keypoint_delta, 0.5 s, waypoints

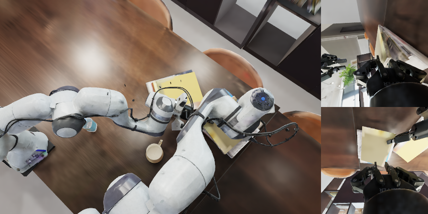R 337 926 273, 13 98 16, -77 0 64, 34. L 253 1086 275, 92 27 -27, -22 96 20, 27. Camera 1198, 0 95 31, 100 0 0

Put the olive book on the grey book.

R501500501496501502503501496 L495493522473559540502531502
